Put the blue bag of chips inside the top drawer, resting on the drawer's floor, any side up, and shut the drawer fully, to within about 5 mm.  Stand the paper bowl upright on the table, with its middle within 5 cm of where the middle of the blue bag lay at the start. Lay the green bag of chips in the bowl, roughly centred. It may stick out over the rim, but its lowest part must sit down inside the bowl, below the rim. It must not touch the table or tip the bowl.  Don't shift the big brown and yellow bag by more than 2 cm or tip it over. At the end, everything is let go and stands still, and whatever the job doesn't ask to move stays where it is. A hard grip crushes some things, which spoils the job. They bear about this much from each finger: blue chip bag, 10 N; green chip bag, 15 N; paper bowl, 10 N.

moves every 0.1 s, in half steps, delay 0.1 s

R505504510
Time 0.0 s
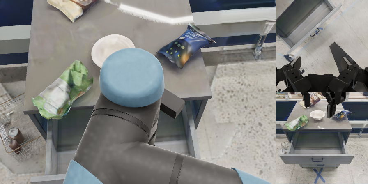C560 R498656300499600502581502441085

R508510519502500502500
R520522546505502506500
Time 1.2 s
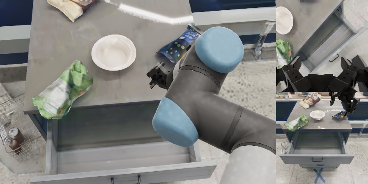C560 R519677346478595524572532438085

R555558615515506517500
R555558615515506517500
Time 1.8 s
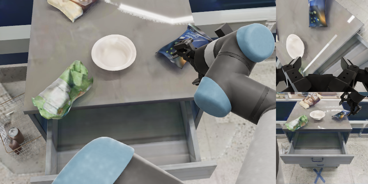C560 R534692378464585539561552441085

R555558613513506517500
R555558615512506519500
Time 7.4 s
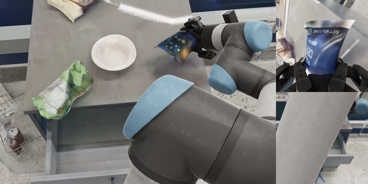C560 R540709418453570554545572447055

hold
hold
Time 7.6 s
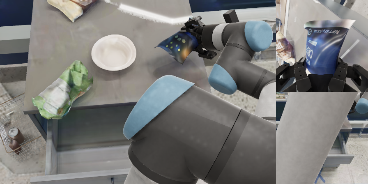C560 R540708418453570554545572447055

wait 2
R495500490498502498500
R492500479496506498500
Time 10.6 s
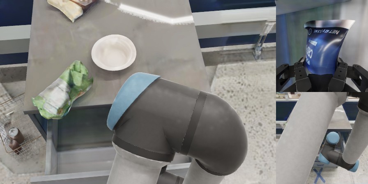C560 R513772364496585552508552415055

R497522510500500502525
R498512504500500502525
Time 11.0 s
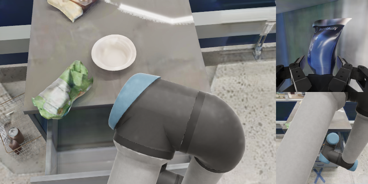C560 R513775366495585552508553415074

R498506498
R498506498
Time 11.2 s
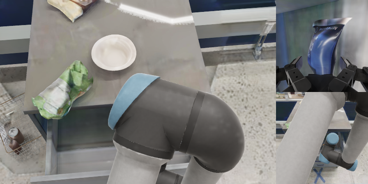C560 R513775366495585553508553415080

R498504500
hold
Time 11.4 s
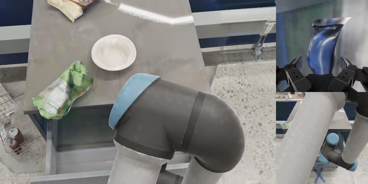C560 R513776366495585552507553415080

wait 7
R501490492
R501478486
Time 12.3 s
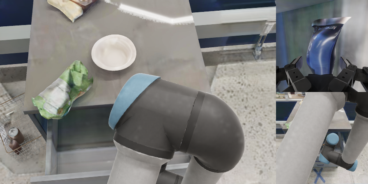C560 R512776366495585552507553415080

R503448468
R506422456
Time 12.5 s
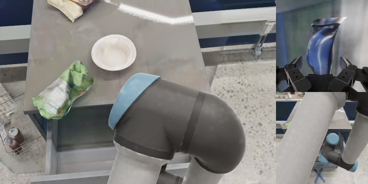C560 R512774364495585552507552415080

R508402428
R509398412498500500500
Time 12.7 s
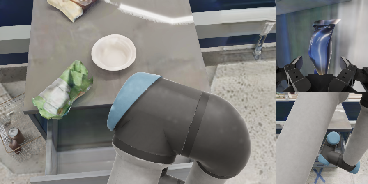C560 R513767359495585552507552415080

R512426387490500497460
R515452373486500497460
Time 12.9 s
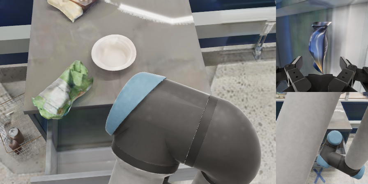C560 R513758350495586551507551414080

R514484359482500498460
R514492357482502498468
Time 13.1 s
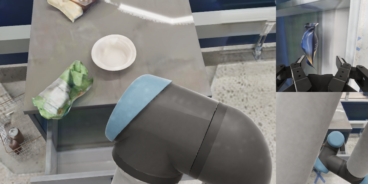C560 R514755338496588547508547412057

R512510379484500499483
R512522401488500497492
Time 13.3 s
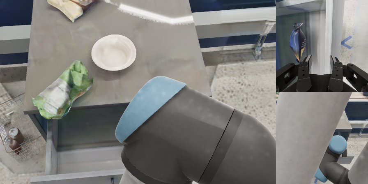C560 R515755325496591541508541409036

R507554442494500499500
R503580466
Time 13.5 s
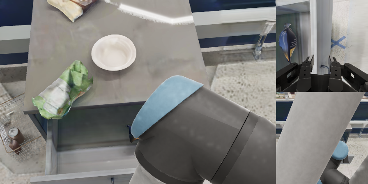C560 R516758317497592538508538408032

R501582492
R502568500
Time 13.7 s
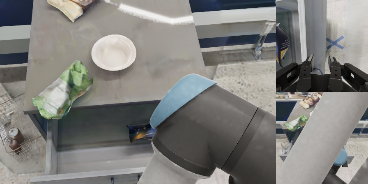C560 R516765315497593538508538408032

R501538516
R500520526
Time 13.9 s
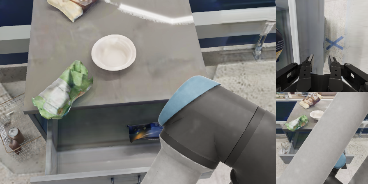C560 R516771315497593538508538408032

R497502530
R500500526
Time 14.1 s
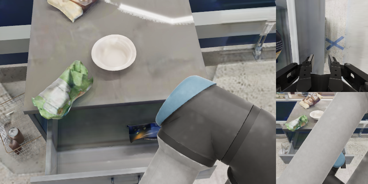C560 R516773318497593537508538408032

R498498528
R499498536
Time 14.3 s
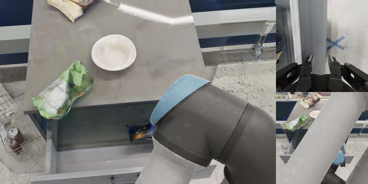C560 R516773320497593537508538408032

R498496550508500499500
R497496556512500501500
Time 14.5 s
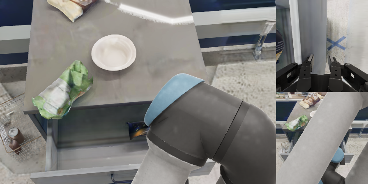C560 R516773323497593538508538408032

R496496568518500502500
R494496576518500502500
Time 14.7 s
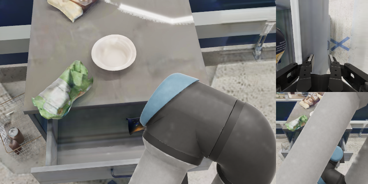C560 R515773328496591542508542409032

R493496584520500500500
R493494584520500502500
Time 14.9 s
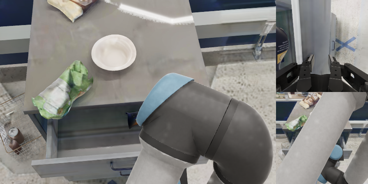C560 R515773335496588547507547412032

R493496584520500502500
R493496582520500502500
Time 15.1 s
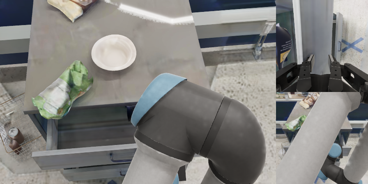C560 R514773343496585552507552415032

R493496578520500502500
R494496572518498502500
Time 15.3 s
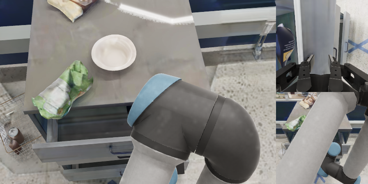C560 R513773350495582557507557418032

R495496564516498501500
R495498558514500501500
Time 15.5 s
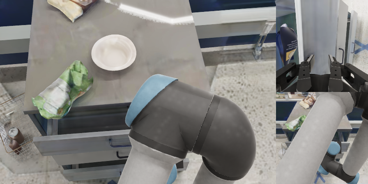C560 R513772356495579561507562422032

R496498550510500501500
R496498544508500501500
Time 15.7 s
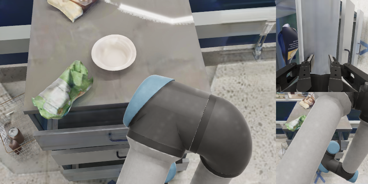C560 R513772361494576564506565424032

R497496534
R498498528
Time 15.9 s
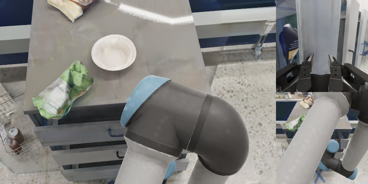C560 R512772365494575566506566425032

R498498522
R498496520
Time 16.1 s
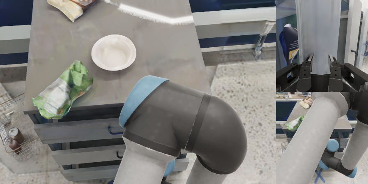C560 R512773367494575566506567426032

R499496512
R501496506
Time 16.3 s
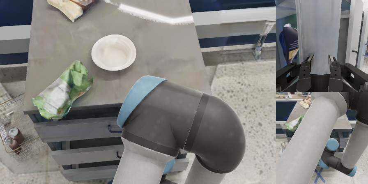C560 R512773369494575566506567426032

R502496502
R502496502
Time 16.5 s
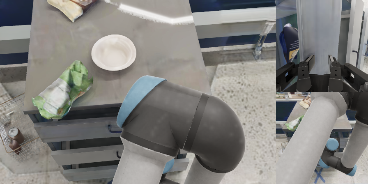C560 R512772369494575566506567426032

R502496502
R502496502
R502496502
R502496502
R502496502
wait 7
R501494488
R502488476
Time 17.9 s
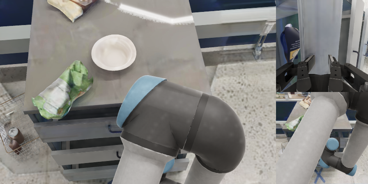C560 R512772369494574566506567426032

R504472450
R506460432
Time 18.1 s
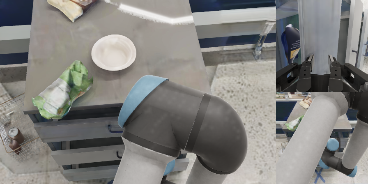C560 R512770366494574567506567426032

R503432438
R502412458496500500500
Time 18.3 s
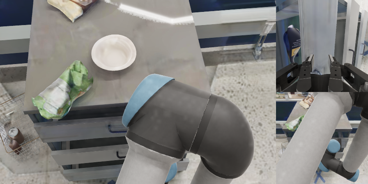C560 R513766360494574567506567426032

R500384478494498499500
R499370484494498499500
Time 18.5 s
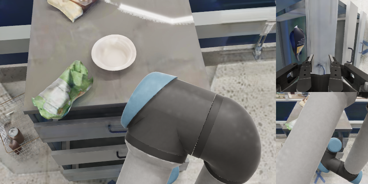C560 R513757357494575566507566425032

R499358490494498499500
R497358490
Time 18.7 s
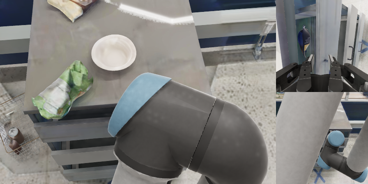C560 R513744356494576565507565424032

R490366501494498499500
R481376512494496499500
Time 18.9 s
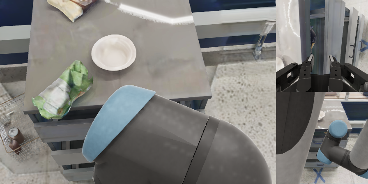C560 R513731356494577564508564424032

R462406547492496499500
R446428570494498499500
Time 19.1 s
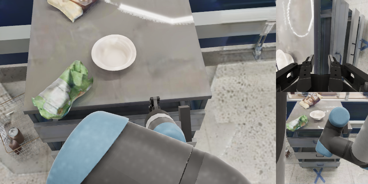C560 R512719358494578562509563423032

R427462598494498501500
R419480608494498501500
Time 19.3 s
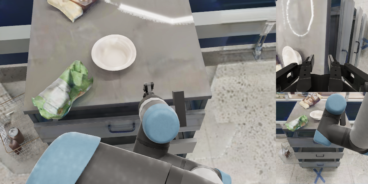C560 R506713365493579561509561422032

R414506617494498499500
R414522617492498499500
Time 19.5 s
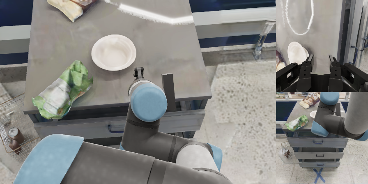C560 R499711376493580560510561421032

R423536602492498499500
R432540589494498501500
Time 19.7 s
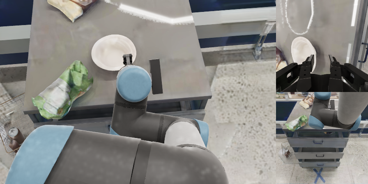C560 R492712387493581559511559420032

R453536556
R467530537496500500500
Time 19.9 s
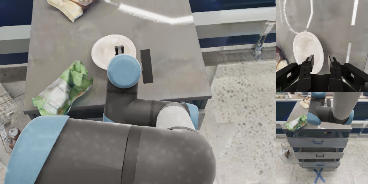C560 R487714395492581558511559420032

R485520513
R492516505
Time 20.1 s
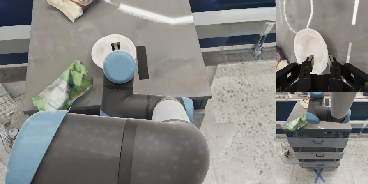C560 R484716398493581558511558420032

R496514496
R496514496
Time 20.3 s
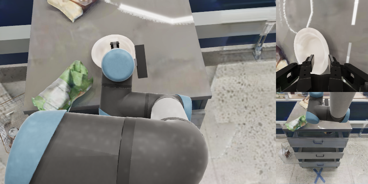C560 R484716398493581558511558419032

R496514496
R496510498
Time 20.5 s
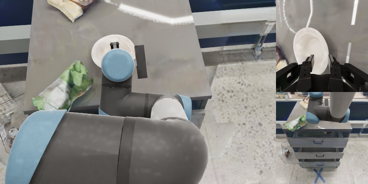C560 R484716398493582557511558419032

R498506498
R498504500
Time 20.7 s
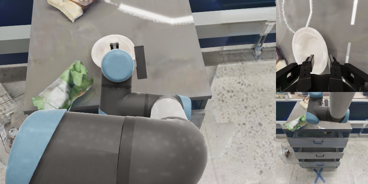C560 R484717398493582557511557419032

hold
hold
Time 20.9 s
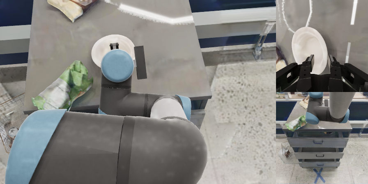C560 R484717398493582557511557419032

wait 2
R500512502
R500524502
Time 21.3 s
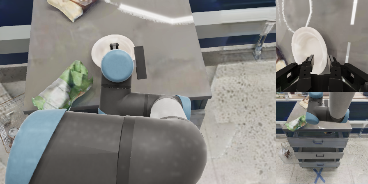C560 R483718398493582557511557419032

R497538510
R497544516
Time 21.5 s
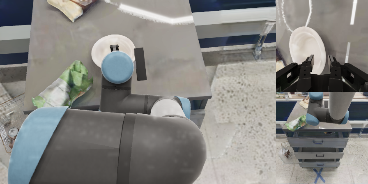C560 R483720398493582557511557419032

R496540518
R497532516
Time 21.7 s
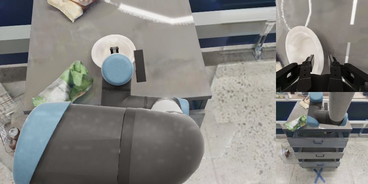C560 R483725399493582556511557418032

R497514512500500500479
R499504506500500500479
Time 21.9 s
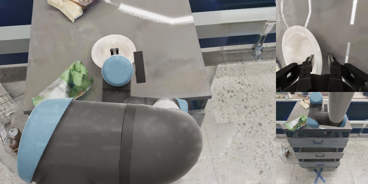C560 R483727401493582556511557418032

R500494502500500500479
R500494502502500500494
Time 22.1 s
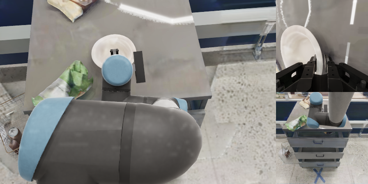C560 R483728401493582556511557418014

R500484502
R502474502
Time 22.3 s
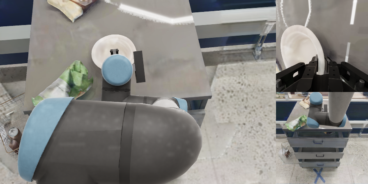C560 R483727401493582556511557418011

R510452501
R518436504
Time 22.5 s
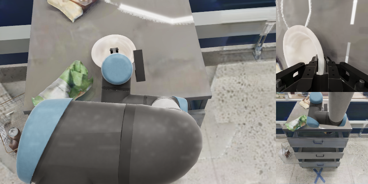C560 R483725401493582556511557418011

R518438504
R514452503
